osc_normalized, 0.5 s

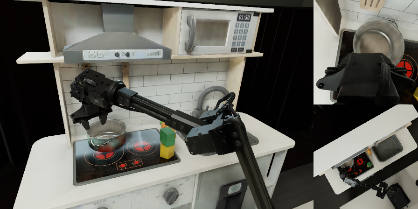R 395 242 104, 51 -9 -86, 7 -99 15, 30. Camera -99 290 356, 84 -39 -39, -41 -91 3

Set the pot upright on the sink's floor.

[0.064, 0.054, -0.053, 0.006, 0.013, -0.023, -0.13]
